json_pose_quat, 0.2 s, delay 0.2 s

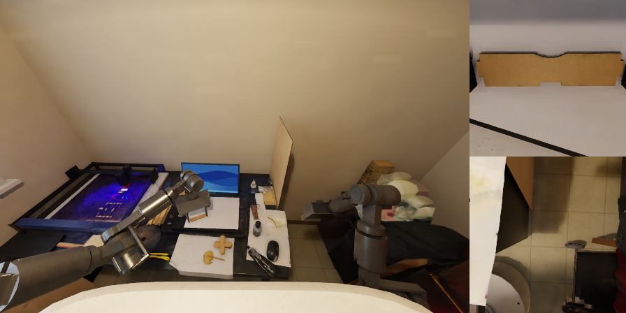R 468 -366 181, 35 0 -94, -1 -100 0, 94. L 561 214 48, 0 -1 -100, 38 -93 1, 94. Base. Camera 57 0 828, 81 0 -58, 0 -100 0
{"right": {"position": [0.468, -0.366, 0.181], "rotation": [0.000, -0.984, 0.004, -0.178], "gripper": 0.094}, "left": {"position": [0.561, 0.214, 0.048], "rotation": [0.004, 0.981, 0.192, 0.000], "gripper": 0.094}, "base": [0.000, 0.000, 0.000]}

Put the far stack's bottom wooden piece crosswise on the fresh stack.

{"left": {"position": [0.561, 0.215, 0.048], "gripper": 0.084}}
